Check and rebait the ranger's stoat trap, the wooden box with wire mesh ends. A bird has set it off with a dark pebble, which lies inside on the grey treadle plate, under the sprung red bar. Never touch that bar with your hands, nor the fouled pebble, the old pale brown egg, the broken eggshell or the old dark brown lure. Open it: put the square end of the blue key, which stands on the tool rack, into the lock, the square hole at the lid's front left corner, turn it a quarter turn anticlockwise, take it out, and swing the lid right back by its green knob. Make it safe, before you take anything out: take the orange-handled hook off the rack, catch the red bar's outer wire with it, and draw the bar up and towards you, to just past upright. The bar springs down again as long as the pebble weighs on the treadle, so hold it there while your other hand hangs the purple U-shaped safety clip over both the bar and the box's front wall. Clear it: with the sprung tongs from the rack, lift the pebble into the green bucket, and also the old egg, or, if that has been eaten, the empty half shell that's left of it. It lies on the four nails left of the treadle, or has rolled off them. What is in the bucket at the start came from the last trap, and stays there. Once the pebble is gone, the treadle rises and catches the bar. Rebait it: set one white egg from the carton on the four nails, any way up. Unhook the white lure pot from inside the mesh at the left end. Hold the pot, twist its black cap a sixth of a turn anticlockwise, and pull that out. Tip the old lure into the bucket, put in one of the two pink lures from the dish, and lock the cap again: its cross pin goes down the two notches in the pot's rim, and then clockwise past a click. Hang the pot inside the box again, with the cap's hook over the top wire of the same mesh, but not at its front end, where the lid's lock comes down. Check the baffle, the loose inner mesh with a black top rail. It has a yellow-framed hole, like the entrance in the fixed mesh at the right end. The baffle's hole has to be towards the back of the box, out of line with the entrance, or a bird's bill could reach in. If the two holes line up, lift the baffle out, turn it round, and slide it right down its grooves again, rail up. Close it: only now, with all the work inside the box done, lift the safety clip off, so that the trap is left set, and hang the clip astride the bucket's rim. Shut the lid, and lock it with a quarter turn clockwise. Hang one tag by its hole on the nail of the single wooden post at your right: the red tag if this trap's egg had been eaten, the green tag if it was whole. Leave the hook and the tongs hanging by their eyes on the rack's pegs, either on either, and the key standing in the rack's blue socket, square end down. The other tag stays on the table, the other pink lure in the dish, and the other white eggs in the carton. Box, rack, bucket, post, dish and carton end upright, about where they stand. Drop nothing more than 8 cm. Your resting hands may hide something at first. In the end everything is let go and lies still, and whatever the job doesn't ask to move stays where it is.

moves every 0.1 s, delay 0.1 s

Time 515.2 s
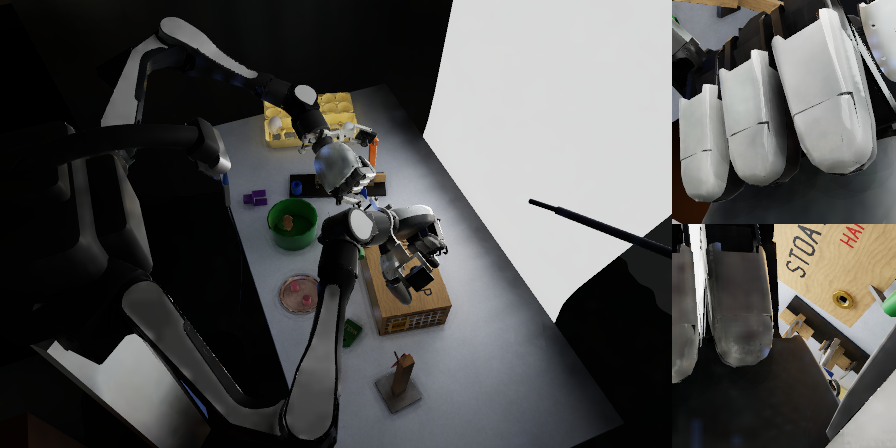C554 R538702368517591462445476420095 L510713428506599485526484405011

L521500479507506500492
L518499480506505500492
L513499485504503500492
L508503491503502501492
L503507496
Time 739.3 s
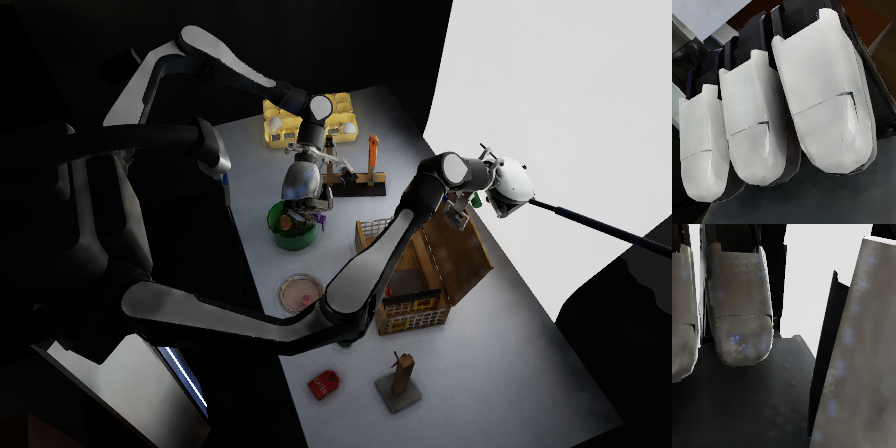C554 R570698413486577563401493487039 L485733430480598506470499405020

L500506500
L500507500
L499507500
L499507500
L500507500
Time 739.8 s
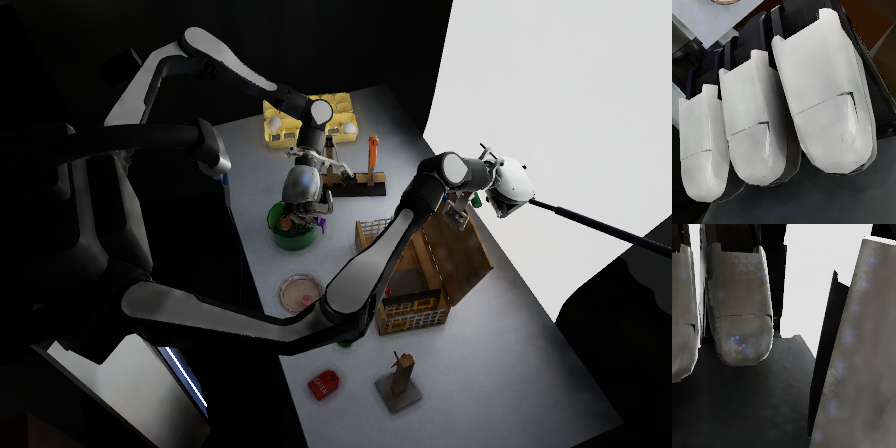C554 R570698413486577563401493487039 L485736429480598506470499405020

L500506500
L500504500
hold
hold
hold
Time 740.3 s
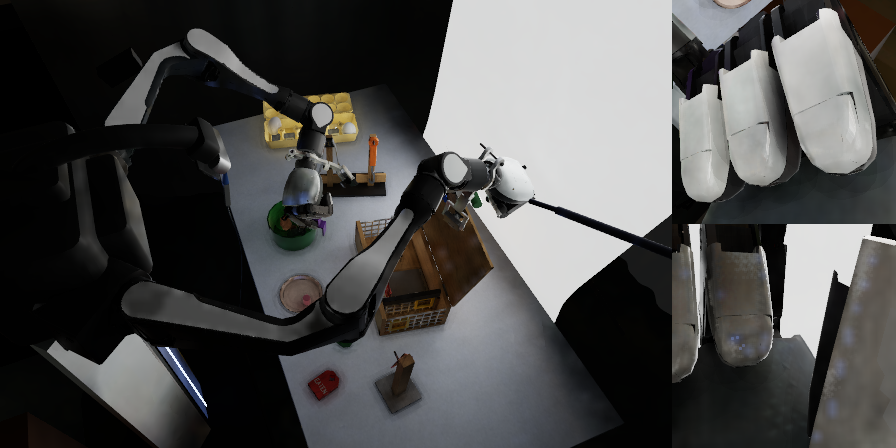C554 R570698413486577563401493487039 L485737429480598506470499405020

hold
R500500500501500500470 L500500500500500500523
R500500500501500500470 L499500500500500500523
R487494497500500499480 L501486501500499500517
R474488494500500498492 L502473503501498500511
R470488492500499498492 L503469503500498500508
